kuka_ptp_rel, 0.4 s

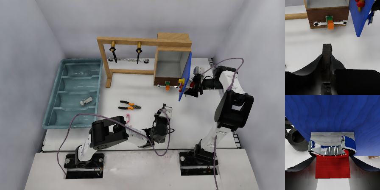R joints -17 104 83 -77 -68 -99, 342 -258 185, 22 91 -36, 97 -23 0, 46. L joints -79 121 60 59 -66 -2, 244 -127 131, 97 -23 -1, -23 -97 1, 14. Camera -167 10 942, 53 -2 -85, -2 -100 1

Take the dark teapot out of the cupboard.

R: GRIP(0.8)
L: PTP_REL {A1 0.07, A2 0.28, A3 -0.24, A4 1.35, A5 0.14, A6 0.94}
L: GRIP(28.3)
